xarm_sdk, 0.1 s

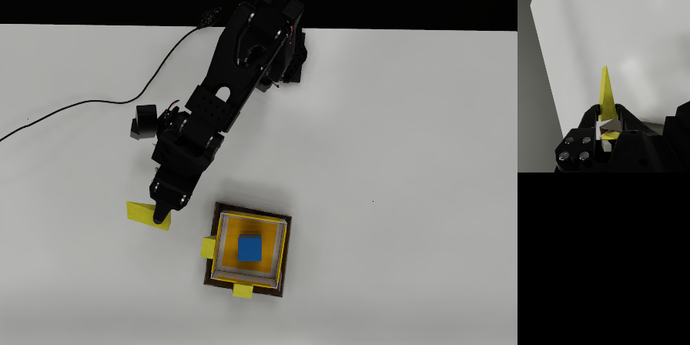R 242 -121 128, 64 -32 -70, -68 19 -71, 17. Camera 184 -2 738, -2 0 -100, -11 99 1
arm.set_servo_cartesian([241.8, -121.3, 127.6, -134.5, -5.4, -111.1])
arm.set_gripper_position(123)

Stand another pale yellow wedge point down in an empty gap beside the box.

arm.set_servo_cartesian([265.9, -74.5, 148.8, -131.7, 13.4, -118.4])
arm.set_gripper_position(0)
